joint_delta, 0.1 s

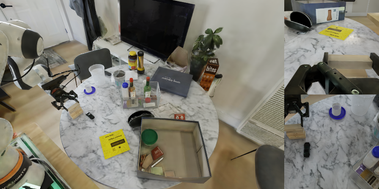R joints 35 57 22 -99 -49 72 -5, 333 198 91, 1 -98 -20, -100 -1 1, 73. Camera 135 -456 736, 58 41 -70, 59 -81 1

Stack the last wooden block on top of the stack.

R507526494525496501500460
